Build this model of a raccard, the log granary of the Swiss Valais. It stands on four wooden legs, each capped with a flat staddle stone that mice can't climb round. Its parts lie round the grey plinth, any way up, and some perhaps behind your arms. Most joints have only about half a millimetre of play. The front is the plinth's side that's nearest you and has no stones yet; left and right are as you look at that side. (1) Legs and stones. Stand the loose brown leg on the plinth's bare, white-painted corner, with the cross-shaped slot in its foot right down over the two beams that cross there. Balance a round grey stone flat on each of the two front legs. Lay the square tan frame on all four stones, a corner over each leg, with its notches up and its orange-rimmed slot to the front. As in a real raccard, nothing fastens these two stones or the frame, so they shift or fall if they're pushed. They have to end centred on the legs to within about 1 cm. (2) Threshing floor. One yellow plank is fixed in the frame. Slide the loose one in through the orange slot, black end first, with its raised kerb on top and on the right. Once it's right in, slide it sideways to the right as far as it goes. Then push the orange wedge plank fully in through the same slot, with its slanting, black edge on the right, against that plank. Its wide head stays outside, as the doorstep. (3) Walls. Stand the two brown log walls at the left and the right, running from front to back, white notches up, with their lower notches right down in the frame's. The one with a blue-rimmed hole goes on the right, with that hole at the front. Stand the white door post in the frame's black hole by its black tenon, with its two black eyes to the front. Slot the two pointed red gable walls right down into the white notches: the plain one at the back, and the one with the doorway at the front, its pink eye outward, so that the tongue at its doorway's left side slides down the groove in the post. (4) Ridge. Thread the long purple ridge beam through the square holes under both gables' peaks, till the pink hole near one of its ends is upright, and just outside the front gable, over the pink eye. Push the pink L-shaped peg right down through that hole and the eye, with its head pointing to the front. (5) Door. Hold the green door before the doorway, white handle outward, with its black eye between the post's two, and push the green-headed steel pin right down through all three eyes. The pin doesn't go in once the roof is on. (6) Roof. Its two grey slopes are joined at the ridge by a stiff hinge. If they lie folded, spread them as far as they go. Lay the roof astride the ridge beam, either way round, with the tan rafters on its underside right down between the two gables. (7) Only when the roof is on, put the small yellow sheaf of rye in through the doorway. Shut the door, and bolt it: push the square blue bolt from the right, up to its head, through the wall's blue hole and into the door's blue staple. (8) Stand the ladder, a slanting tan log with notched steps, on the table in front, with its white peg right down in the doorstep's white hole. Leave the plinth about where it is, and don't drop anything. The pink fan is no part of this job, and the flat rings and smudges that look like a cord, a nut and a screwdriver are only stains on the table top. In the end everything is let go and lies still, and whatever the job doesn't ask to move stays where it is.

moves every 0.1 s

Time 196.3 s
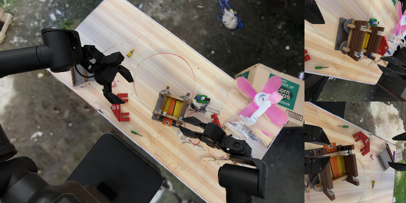C581 R535701255438571532548502588027e564661147 L479699285554574460473470408108e370632282

R517492477495510486500
R515491477495509486500e505487483
R514491478495510485500e503489488
R512491479495510485500
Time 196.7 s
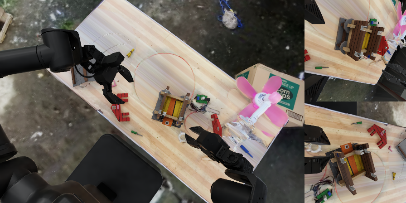C581 R543699244462586534563497577026e566655139 L479699285554574460473470408108e370632282

R513491479496510486500
R515492480497510486500
R519494481498512488500
R521495484499513489500
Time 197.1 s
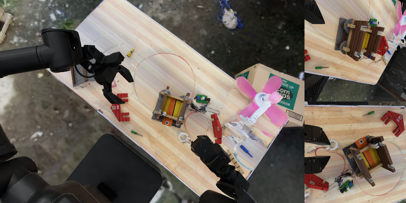C581 R549697237483593534573489567026e567650137 L479699285554574460473470408108e370632282

R528499490501515494500
R532502496504515499500
R534508500505515505500
R533512504505515508500
